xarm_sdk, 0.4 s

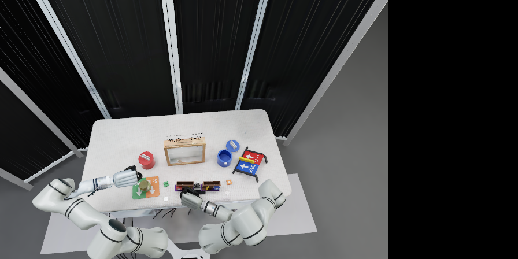R 263 -26 76, 69 4 -72, 3 100 8, 20, tips -15 98 108, -32 117 133, -29 87 77, -41 86 60, -60 81 54. L 345 249 164, 52 -10 -85, -19 -98 0, 22, tips 16 95 110, 41 114 137, 36 84 80, 49 85 63, 64 81 53. Camera -121 -46 1233, 55 -2 -83, -6 -100 -1
right.set_servo_cartesian([263.4, -25.9, 76.5, 173.4, 43.4, 173.8])
right.set_gripper_position(166)
right.move_thumb(-15.4, 97.7, 107.8)
right.move_index(-32.0, 116.8, 132.8)
right.move_middle(-28.6, 86.8, 77.4)
right.move_ring(-40.9, 85.9, 60.0)
right.move_little(-59.8, 80.7, 54.5)
left.set_servo_cartesian([344.8, 248.8, 164.2, 180.0, -31.8, -11.2])
left.set_gripper_position(186)
left.move_thumb(15.9, 95.1, 109.7)
left.move_index(41.3, 114.2, 137.0)
left.move_middle(35.5, 84.2, 80.4)
left.move_ring(48.5, 85.3, 63.3)
left.move_little(64.3, 81.2, 53.4)

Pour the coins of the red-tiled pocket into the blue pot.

right.set_servo_cartesian([273.7, -24.5, 74.0, 173.8, 43.6, 173.9])
right.set_gripper_position(145)
right.move_thumb(-15.6, 97.3, 108.5)
right.move_index(-32.0, 117.2, 133.0)
right.move_little(-59.9, 80.7, 54.5)
left.set_servo_cartesian([344.7, 248.9, 164.2, 180.0, -31.8, -11.1])
left.set_gripper_position(213)
left.move_thumb(15.6, 95.4, 108.9)
left.move_index(41.3, 114.0, 137.0)
left.move_little(64.2, 81.2, 53.3)
